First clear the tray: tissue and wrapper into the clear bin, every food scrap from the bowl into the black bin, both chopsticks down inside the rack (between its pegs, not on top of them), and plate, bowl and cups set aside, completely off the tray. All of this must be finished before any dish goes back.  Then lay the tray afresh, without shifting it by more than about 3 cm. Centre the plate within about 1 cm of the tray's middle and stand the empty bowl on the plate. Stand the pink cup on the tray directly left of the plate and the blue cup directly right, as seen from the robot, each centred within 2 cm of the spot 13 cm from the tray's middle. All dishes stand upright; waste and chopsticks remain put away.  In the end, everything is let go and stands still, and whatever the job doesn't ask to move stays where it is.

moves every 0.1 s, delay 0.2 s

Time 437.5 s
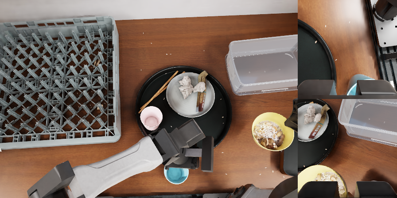C569 R596686296470585544592513536002 L512706271543590491488495401005

R543517486494503496499 L494519497498501505495
R538517488494502496499 L495517498498501505495
R536521489494502496499 L497514499498501504515
R537524489495502495499 L497513500498501504515
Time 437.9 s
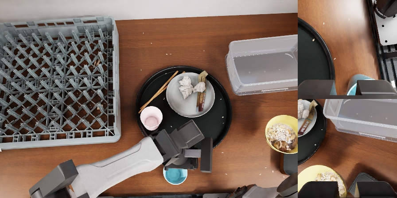C569 R607687294474585545594511533002 L511708270542590490488494401005

R545528488495503495499 L497512499498501504514
R541526491495502494499 L497512499498501504500
R544527493496502492499 L497512499498501504500
R544529494497502492499 L497512499499501504500
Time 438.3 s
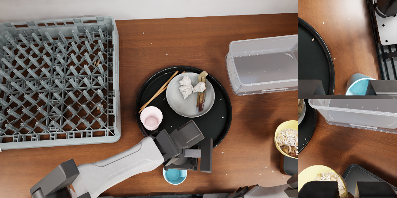C569 R615691290476586544595512529002 L511709270541590490488494401020

R549533492497503492499 L497512498498501504500
R543530493496502492499 L497512499498501503500
R544530493496502491499 L493501498498501505500
R545529493496502490499 L489490496497502506500
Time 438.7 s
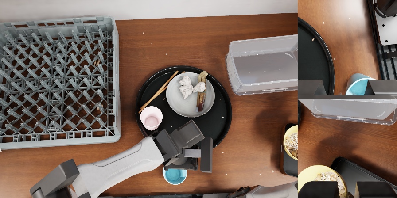C569 R625697288480587545596509525002 L511709270541590490488494401020

R551531492496503490499 L485479495497503507500
R544528492495503491499 L487478496497503506500
R545525491494502487499 L487473503500503503500
R548521491493502484499 L484472509502503502500
